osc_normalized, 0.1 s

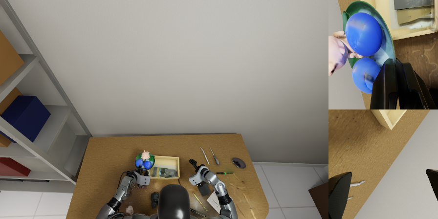R 327 -123 153, 61 36 -70, 40 62 67, 81. L 290 197 108, 63 -27 -73, -73 13 -67, 3. Camera -64 45 1123, 64 3 -76, 6 -100 1

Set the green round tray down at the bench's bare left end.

[-0.002, 0.000, 0.000, 0.000, 0.000, 0.000, -1.00, -0.013, 0.106, 0.003, 0.003, -0.001, 0.098, 1.00]
